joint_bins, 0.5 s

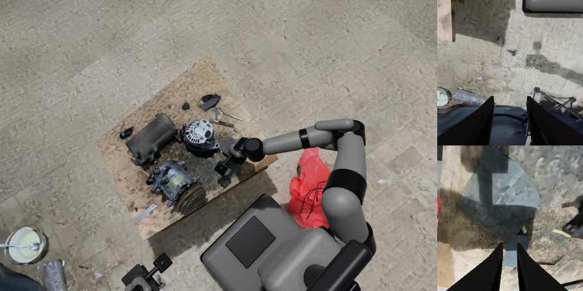R joints -43 55 -67 -117 -21 43 -64, 388 -161 41, 0 1 -100, 99 16 0, 15. L joints -74 100 -91 -124 -4 14 -56, 259 361 159, 1 0 -100, -100 -1 -1, 37. Camera 196 99 1160, 23 -21 -95, -68 -73 0

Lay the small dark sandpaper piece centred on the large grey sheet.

128 129 133 132 132 130 128 103 128 128 128 128 128 128 128 107
